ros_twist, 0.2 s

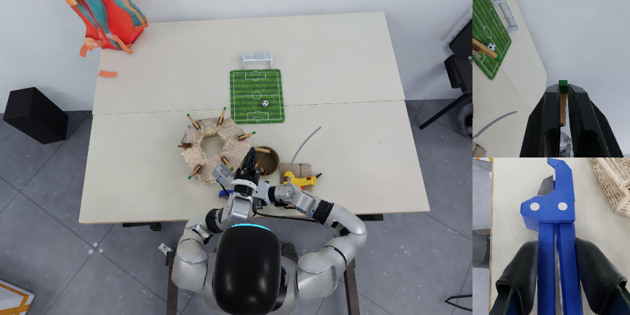R 225 21 35, 1 80 -61, 100 -2 -1, 28. L 305 11 237, 98 -16 -8, 4 -25 97, 6. Camera 26 35 998, 32 2 -95, 6 -100 0

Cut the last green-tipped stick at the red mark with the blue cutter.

right_twist: {linear: {x: 0.001, y: 0.005, z: -0.023}, angular: {x: 0.00, y: 0.00, z: 0.00}}
right_gripper: {position: 0.001}
left_twist: {linear: {x: -0.002, y: 0.006, z: 0.006}, angular: {x: -0.05, y: 0.02, z: 0.01}}
left_gripper: {position: 0.000}
